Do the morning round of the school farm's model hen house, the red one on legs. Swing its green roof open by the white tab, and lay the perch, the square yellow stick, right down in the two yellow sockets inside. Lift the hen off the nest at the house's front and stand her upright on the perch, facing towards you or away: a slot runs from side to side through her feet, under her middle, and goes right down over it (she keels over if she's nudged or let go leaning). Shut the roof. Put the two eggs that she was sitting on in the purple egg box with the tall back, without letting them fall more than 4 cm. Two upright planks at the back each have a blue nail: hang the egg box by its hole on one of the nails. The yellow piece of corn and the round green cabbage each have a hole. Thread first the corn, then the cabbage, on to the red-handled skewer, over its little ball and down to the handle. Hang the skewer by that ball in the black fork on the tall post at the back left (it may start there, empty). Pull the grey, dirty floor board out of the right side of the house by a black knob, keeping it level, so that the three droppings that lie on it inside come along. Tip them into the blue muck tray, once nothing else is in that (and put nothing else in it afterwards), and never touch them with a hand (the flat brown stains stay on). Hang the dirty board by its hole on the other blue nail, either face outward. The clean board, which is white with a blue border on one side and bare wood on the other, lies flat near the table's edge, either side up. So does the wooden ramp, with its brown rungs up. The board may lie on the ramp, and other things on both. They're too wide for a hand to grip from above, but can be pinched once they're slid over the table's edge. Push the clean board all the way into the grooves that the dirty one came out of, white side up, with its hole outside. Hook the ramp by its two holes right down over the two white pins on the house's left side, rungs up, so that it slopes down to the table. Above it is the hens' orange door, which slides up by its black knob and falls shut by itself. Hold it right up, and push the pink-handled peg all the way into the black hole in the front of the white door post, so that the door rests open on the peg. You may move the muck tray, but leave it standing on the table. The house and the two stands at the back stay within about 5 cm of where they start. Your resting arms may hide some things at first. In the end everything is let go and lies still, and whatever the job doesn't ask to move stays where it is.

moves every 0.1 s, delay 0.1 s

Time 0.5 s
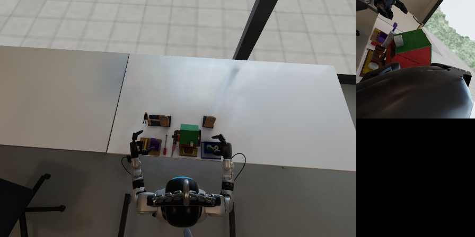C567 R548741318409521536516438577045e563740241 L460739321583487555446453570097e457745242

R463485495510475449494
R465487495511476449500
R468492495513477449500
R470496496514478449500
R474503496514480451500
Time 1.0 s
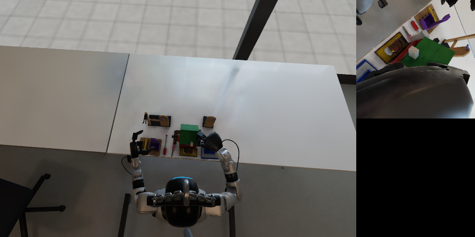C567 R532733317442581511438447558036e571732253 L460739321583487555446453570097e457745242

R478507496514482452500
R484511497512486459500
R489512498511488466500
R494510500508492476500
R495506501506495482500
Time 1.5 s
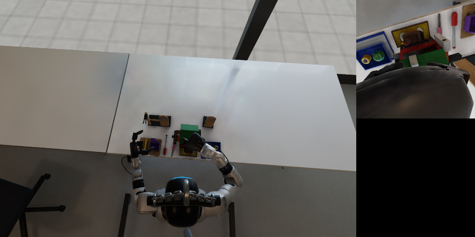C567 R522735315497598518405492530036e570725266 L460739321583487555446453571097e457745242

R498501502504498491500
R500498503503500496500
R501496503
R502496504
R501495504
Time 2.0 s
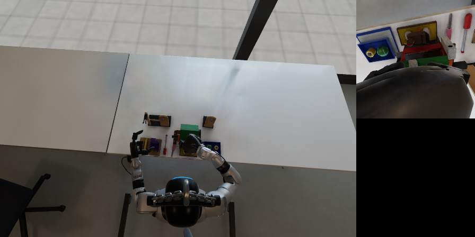C567 R520738315509598520403504526036e569724268 L460739321583487555446453571097e457745242

R501495504
R501495504
R501496503
R501498502
hold
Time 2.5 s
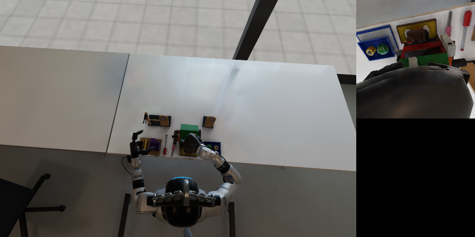C567 R521736315509597522404503526036e569724268 L460739321583487555446453571097e457745242

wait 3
R501508502
R502516504
R502521505
R501521504
R500514502
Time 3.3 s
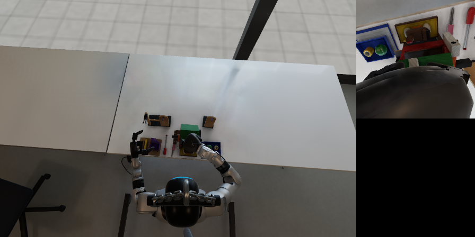C567 R521741317508597522404502528036e569725267 L460739321583487555446453571097e457745242

R500508499
R499503498499499500467
R499502497499499500467
R499502498499499500479
R499501498500499500489
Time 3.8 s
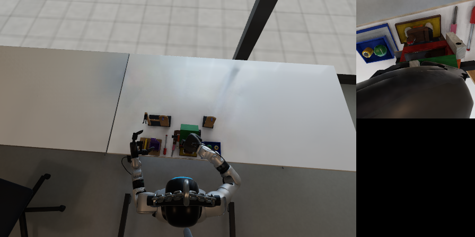C567 R522743318509597522404503528015e569726267 L460739321583487555446453571097e457745242

R499501498500499500489
R498501498500499501489
R498491500501499500490
R499480503503499499490
R500468509506499499490
R500460515508500500490
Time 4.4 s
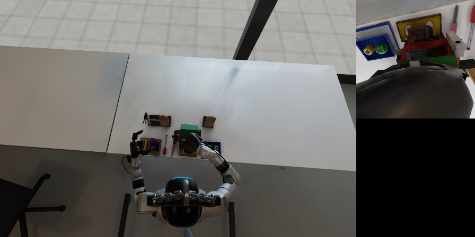C567 R522740318511596524404504527015e569725268 L460739321583487555446453571097e457745242

R501459522508500500490
R501462525507501499490
R502468529507501499490
R503471533507501499490
R503476537508501499490
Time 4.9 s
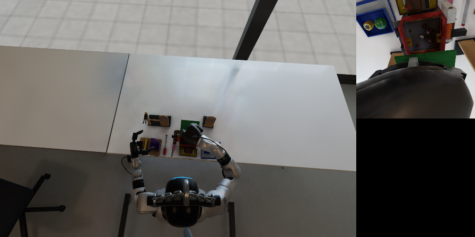C567 R522726327513593534404504527015e567717275 L460739321583487555446453571097e457745242

R503480539508501499490
R503488526505501500490
R504493526504501499490
R503494527505501499490
R504495528505501498490
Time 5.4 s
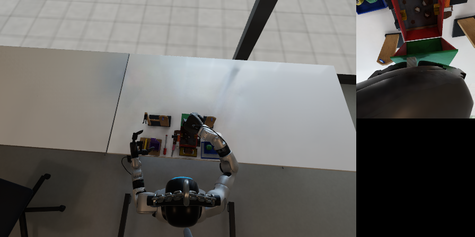C567 R523718341513589543404502526015e563710281 L460739321583487555446453571097e457745242

R504498524504501499490
R504500521503501498490
R503500518503501498490
R503501515502501498490
R503501512502501499490
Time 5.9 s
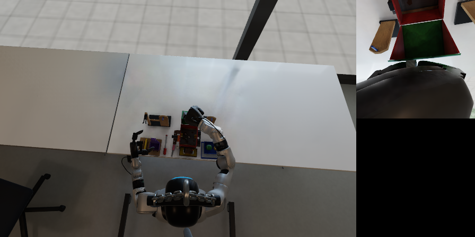C567 R523718350514587548403501526015e558706285 L460739321583487555446453571097e457745242

R503500508
R503500507
R503501508501502498490
R503501509502502498490
R503501508
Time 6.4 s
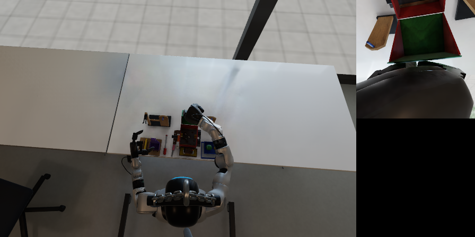C567 R524718354514586550403501526015e556704286 L460739321583487555446453571097e457745242

R503500506
R503500504
R502500502
R502500502
R502499502
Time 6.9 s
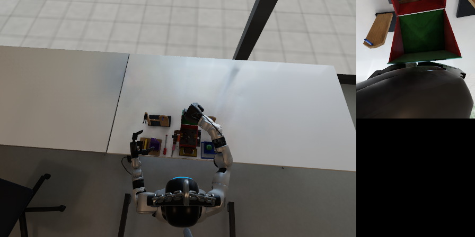C567 R524718355515585550403501526015e555703286 L460739321583487555446453571097e457745242

R502500501
R502500501
R502499501
hold
R501499500500500500525 L497504494497496493460
R501499500500500500525 L494509488494493486460
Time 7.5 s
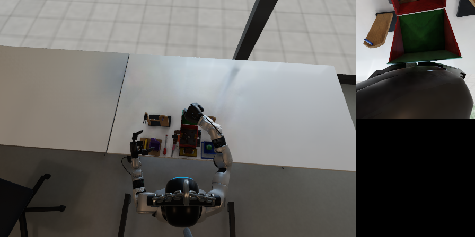C567 R524718355515585550404502526015e555703286 L460740321583487555446454571093e458745241

R501499500500500500516 L487514481488486475460
R498499499500499501513 L481517478484481468460
R498499499500499501509 L478521484477476471464
R498499499500499501507 L477523493473475477476
R498499499500499501506 L478530503465474492487
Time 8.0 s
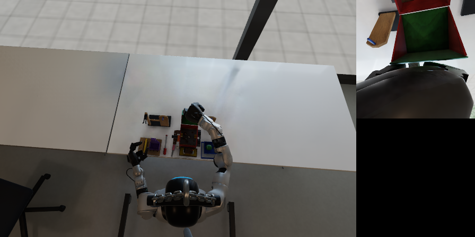C567 R525719356518585550404503528028e555703286 L452749314558479579419496559035e464746233

R498499499500499501506 L479538507458475502495
R499490496500499500505 L483541506457478511500
R499482493500500500505 L486542502458481515500
R499474489500500500505 L489538498464486515500
R498469487501499500505 L493534497469489513500
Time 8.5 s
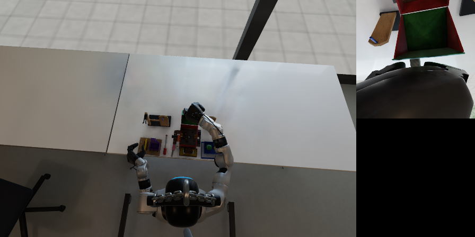C567 R525715354517585550404503528029e556702286 L444763319526530592403512523026e465747244

R501477484497500502505 L495526496477492510500
R504488482494501504500 L497519497483494507500
R512503473486504508500 L498510498491497505500
R520514465479505511500 L499504499496499503500
R526525459473507515500
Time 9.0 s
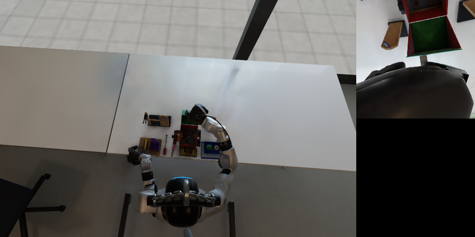C567 R529711346514591539405501532030e561703283 L442772319511556582401504511026e467746252

R529531458469508517500
R530537461468509518500
R531539464468509518500
R529538468470509515500
R529535471472508513500 L502500501
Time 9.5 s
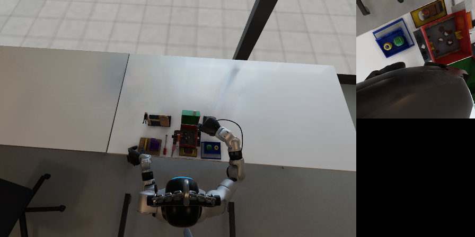C567 R543729328493599493412497547030e572713273 L442772318511557581401503510026e467746252

R525527475477506509500
R522522477481505507500
R516514483486504504500
R512510487489503503500
R507505493494502501500
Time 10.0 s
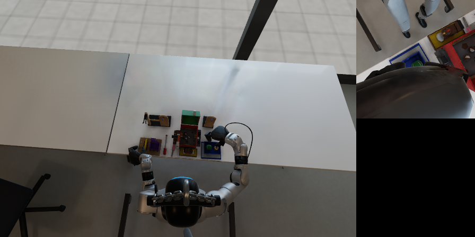C567 R553740318479591465416502555030e575715268 L442773319511557581401503511026e467746252

R504504495497501500500
R503502497
R502501498
R502501499
R501501499
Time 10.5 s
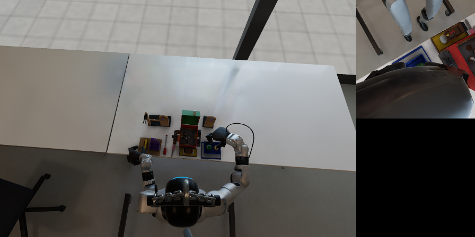C567 R554741317478590462417503555030e576716267 L442773319511557581401503511026e468746252

hold
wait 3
L507498494500502500500
L513497487500503500500
L511496489
L510498491500502500500
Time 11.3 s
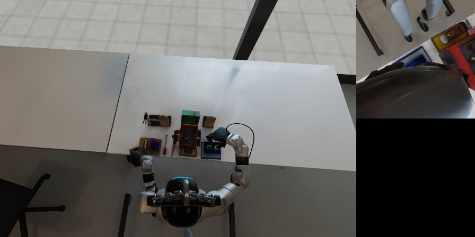C567 R554741316478590462417504556030e576716267 L445772316513557581401503513026e469747250

L511501491500502500500
L509502491
L504504497
L501506501
L500510501
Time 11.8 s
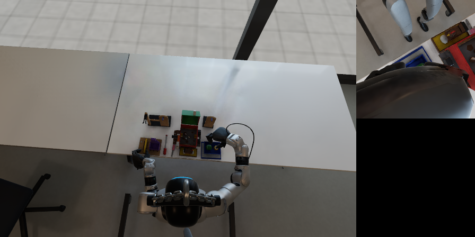C567 R554741316478590462417504556030e576716267 L448772314514557581401503515026e470747246

L500509500
L500508501
L501507502
L501509502
L500507501
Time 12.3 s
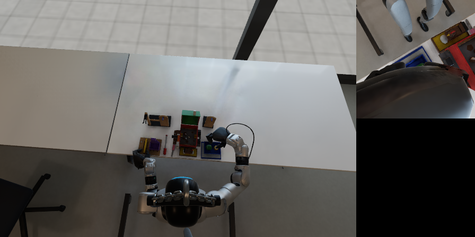C567 R554741316478590462417504556030e576716267 L449776315514557581401503515026e470747247

L500504500500500500476
L500503499499501500476
L500502499499501500486
L500501499500500499495
L500501499500500499495
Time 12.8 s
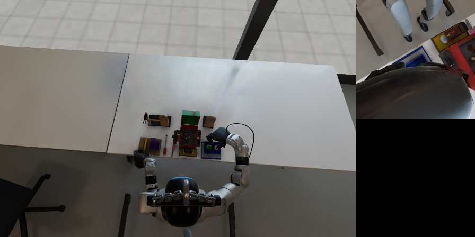C567 R554741316478590462417504556030e576716267 L449777315514557581401503515009e470747247

L500501499500500499495
hold
hold
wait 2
R490496501499503506492 L500490499
R479493501497506511492 L499478500500501501496
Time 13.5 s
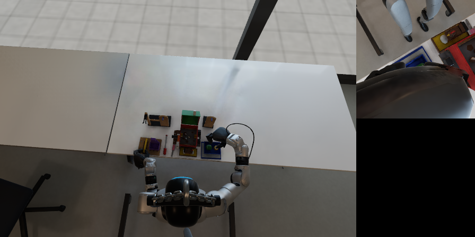C567 R554741316478590462417504556030e576716267 L449777315515557581401503516009e470747247

R459488505498511518495 L495464508506506506496
R444484508500514521500 L491457516512511511496
R434484513506516520500 L495447525518521519496
R432486517511518517500 L500440529520527525496
R432491519517519513500 L519441526519532529496
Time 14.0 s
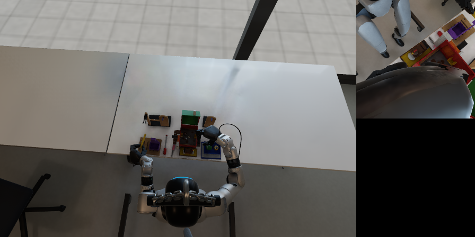C567 R533736320448580469430481569027e571723266 L447761320521548585406486531009e463746247

R433495519521520509500 L535446521516534530496
R438497516525519506500 L550458512512534528496
R442498514527519504500 L557467505509533525496
R451498509526515502500 L554476501508528517496
R458500505524513501500 L545482498507523512496
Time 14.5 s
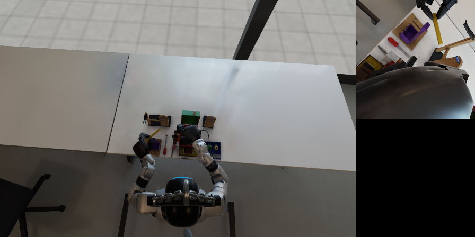C567 R504735327433574509455450574027e555734269 L466743325546546576446447565009e449742247

R471501503519509499500 L532487498506515507496
R478501500515506499500 L522488499506511505496
R487501499509503498500 L510490501505505503496
R492500498505501499500 L502491502504501502496
R495499498503499499500 L498491503504499501496
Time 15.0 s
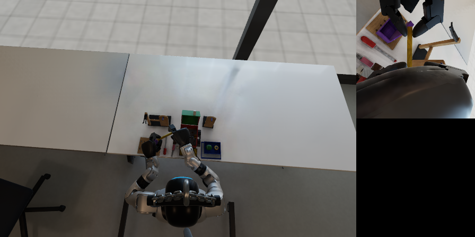C567 R495736329436570532463435567027e545737268 L479741322558547567465440572009e447740249

R495498497503499499500 L496492504503499501496
R495499497 L496492504503499501496
R495498497 L496492504504499501496
R496499498 L495494503503498501496
R497499498 L497496502
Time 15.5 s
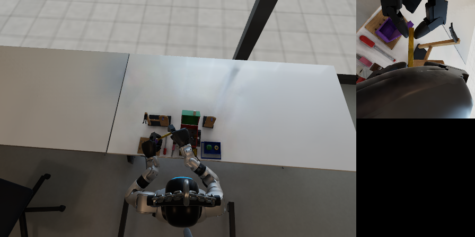C567 R494735328437570534463434565027e545737268 L479740323558546567466439571009e447740250

R498499499 L497498501
hold
hold
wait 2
R497506502498500502500
R495510504497500503500
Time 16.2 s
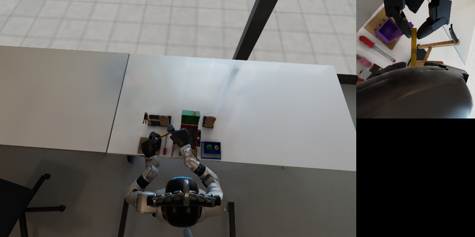C567 R493735328437569534463434565027e544737268 L478739323557545569465438570009e447740250

R495511504496500502500
R496509504
R495507504
R494506504
R496505503
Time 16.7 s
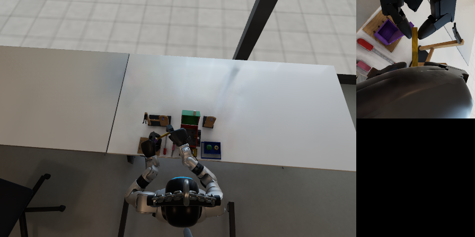C567 R491739330436569532464435567027e542737268 L478739323557545569465438570009e447740250

R495505502
R494505502
R493505502
R496504501500499501475
R498502500500499501475
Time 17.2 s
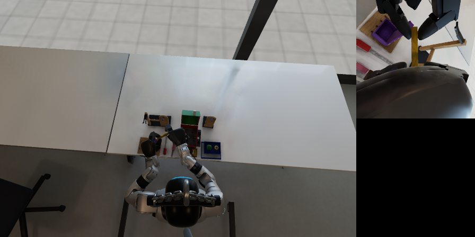C567 R489741331436569533465435567022e540737269 L478739323557545569465438570009e447740250

R498500500500499501485
hold
hold
hold
hold
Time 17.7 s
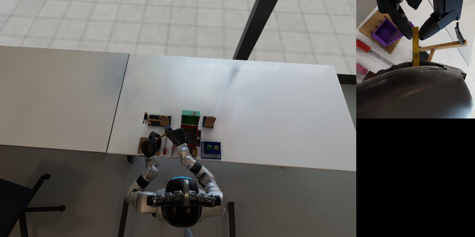C567 R489742331435569532465435567008e540737269 L478739323556545569465437570009e447740250

hold
hold
hold
L501501500500501499519
L501501500500501499519
L501501500500500499515
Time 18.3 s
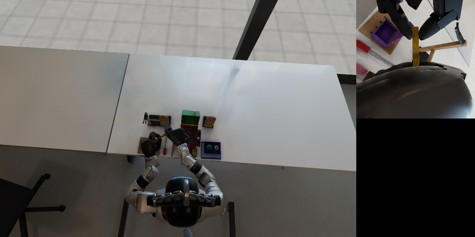C567 R489742331435569532465435567008e540737269 L478738323557545569465437570011e447740250

L498502500499498500509
L498502500499499500507
L499501500500499500506
L500500500500500500506
L499500500500500500505
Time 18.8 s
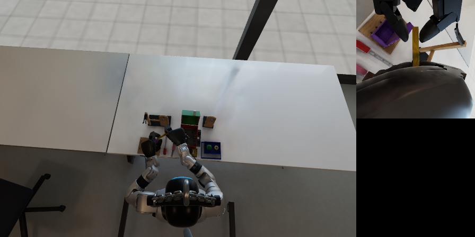C567 R489742331435569532464435567008e540737269 L478739323557545569465438570017e447740249

L500500500500500500505
L500500500500500500505
L500500500500500500505
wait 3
L494495493
L489491486
L488488484
L491488486
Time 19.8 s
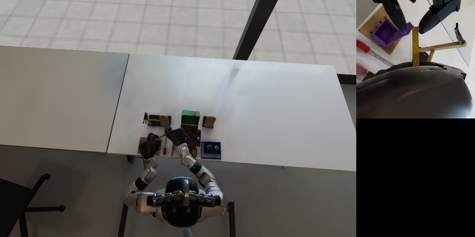C567 R489742331435569532465435567008e540737269 L475738320557546568465438570018e445739247

R510500501498503499496 L494491494499508503500
R520500502495506498496 L497494499496515506500
R536498503491510497496 L499496504492527510500
R548498505487514497496 L499498506488535513500
R556501504480518498496 L499496505485541518500
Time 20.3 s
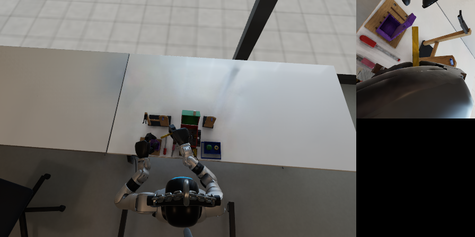C567 R497742331439573531469442575008e543737268 L473736318565556551488441580018e437731246

R561504503473522499496 L500495503484543520500
R554507501471524498496 L499496499484543522500
R545509500471525496496 L499499497483542524500
R532509499476523494496 L497502494484538524500
R525511499480521491496 L495502494485535523500
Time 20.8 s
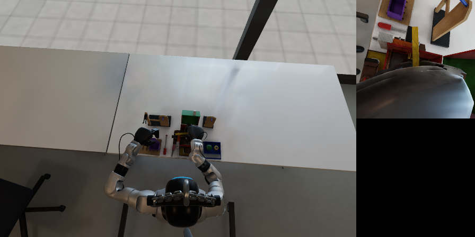C567 R517744331448583519492473596008e548734271 L474734318558581499552463577018e430716256

R517510498486516492496 L495504493488529520500
R513508499491513493496 L495502495490524516500
R509506500495507496496 L495501496493517512500
R506502501498504497496 L496498499496512508500
R504501501 L497497500498506503500
